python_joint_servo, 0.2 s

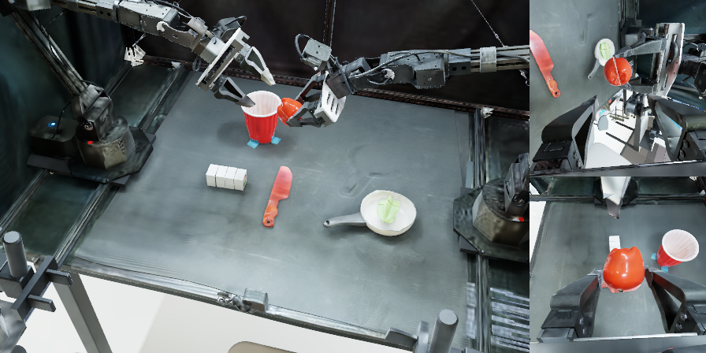R joints -1 -10 24 -1 22 1, 1 3 238, 1 79 -61, 100 0 2, 52. L joints 0 -26 32 1 28 -91, -10 73 283, -1 -83 -56, -1 -56 83, 66. Camera -858 -157 931, 68 18 -71, 25 -97 0
right.servo_j([-0.011, -0.166, 0.416, -0.021, 0.391, 0.009])
right.gripper.move(0.052)
left.servo_j([-0.006, -0.461, 0.567, 0.021, 0.491, -1.587])
left.gripper.move(0.066)

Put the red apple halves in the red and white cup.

right.servo_j([-0.012, -0.169, 0.412, -0.020, 0.388, 0.021])
right.gripper.move(0.011)
left.gripper.move(0.067)
